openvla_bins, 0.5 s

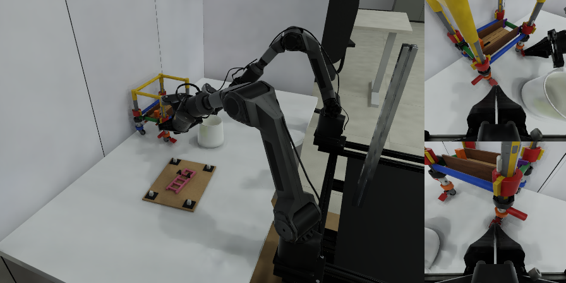R -59 -97 1286, -81 53 25, -11 -54 83, 0. L -120 -41 1100, -26 24 94, 93 -20 31, 0. Camera 643, 0 -84 -55

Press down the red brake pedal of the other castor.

127 128 128 128 128 128 0 128 128 128 128 128 128 0
